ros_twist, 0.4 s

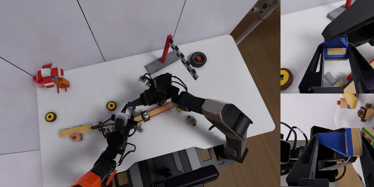R 319 100 166, -3 98 -21, 14 -20 -97, 50. L 315 95 153, 82 -50 -28, -49 -87 9, 31. Camera 177 86 823, 27 -7 -96, -26 -97 0

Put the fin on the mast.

right_twist: {linear: {x: 0.002, y: -0.002, z: 0.000}, angular: {x: 0.00, y: 0.00, z: 0.00}}
right_gripper: {position: 0.037}
left_twist: {linear: {x: 0.001, y: 0.000, z: -0.004}, angular: {x: 0.01, y: 0.00, z: 0.01}}
left_gripper: {position: 0.000}
